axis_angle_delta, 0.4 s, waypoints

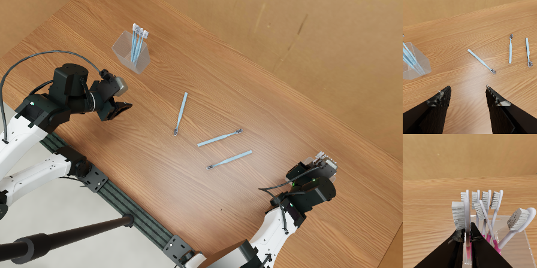R 480 -367 138, 83 -4 -56, -5 -100 -1, 5. L 267 223 218, 66 -25 -70, -35 -94 0, 53. Camera 170 -147 946, 21 15 -97, 62 -79 1

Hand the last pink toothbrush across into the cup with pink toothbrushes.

right position: -0.9 -0.3 -1.0; rotation: 0.20 0.81 -0.55 1.8; gripper: 0.0
left rotation: -0.63 0.38 0.68 0.2; gripper: 5.4
